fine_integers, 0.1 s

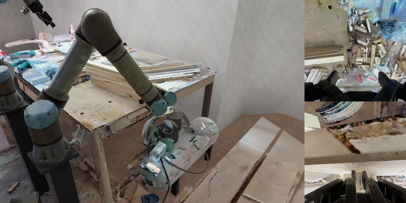R 605 -249 26, 22 88 -43, -97 25 1, 16. L 374 370 430, 49 1 -87, 1 100 2, 88. Camera -199 -1113 649, 63 61 -48, 70 -72 0
60524,-24887,2595,-12932,16747,8310,1649,37399,37049,42978,145,26302,192,8759

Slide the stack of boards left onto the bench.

60593,-24781,2433,-12887,16742,8312,0,37399,37050,42981,145,26302,192,8760
